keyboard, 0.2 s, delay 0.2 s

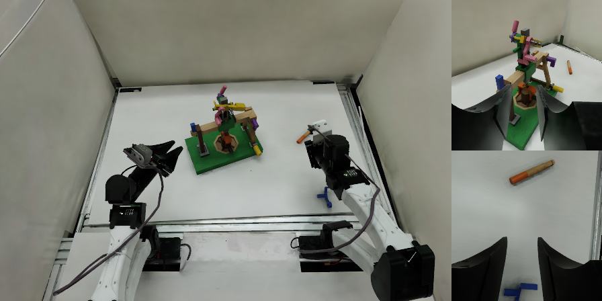R 303 803 488, -2 53 85, 94 -28 19, 36. L -176 660 428, 60 -24 76, 79 -1 -62, 30. Camera 964, -2 85 53, 100 3 0

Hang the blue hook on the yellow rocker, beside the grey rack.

R> d16 f10 s20 k4 e2 j1
